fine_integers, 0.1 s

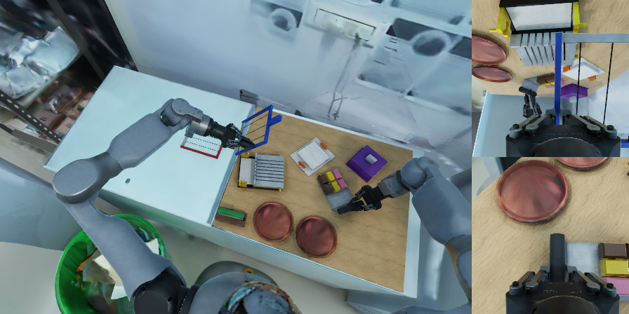R 479 -289 64, -24 30 -92, 78 63 0, 24. L 534 139 218, 13 -89 -44, 99 14 0, 9. Camera 104 57 1068, 39 14 -91, 33 -95 0
47876,-28926,6447,-11940,-25033,-2387,2394,53377,13859,21781,14069,16267,-8765,890

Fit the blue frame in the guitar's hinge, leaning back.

47887,-28953,6454,-11946,-25036,-2392,0,51236,13587,22708,12879,15178,-9533,0
